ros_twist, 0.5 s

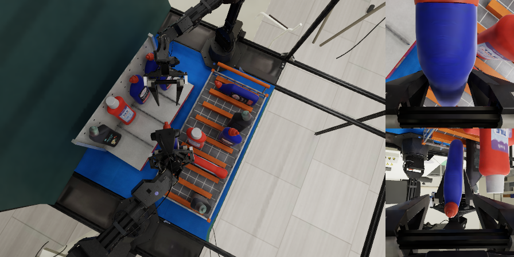R 55 -26 309, -39 74 -55, -88 -47 -1, 60. L -36 122 243, 23 -39 -89, -82 -57 4, 44. Camera -139 164 1029, 9 -19 -98, -90 -44 0

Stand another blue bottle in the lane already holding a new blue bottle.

right_twist: {linear: {x: -0.034, y: 0.065, z: -0.010}, angular: {x: -0.05, y: -0.02, z: 0.05}}
right_gripper: {position: 0.061}
left_twist: {linear: {x: 0.013, y: -0.011, z: -0.002}, angular: {x: -0.06, y: -0.12, z: -0.11}}
left_gripper: {position: 0.000}
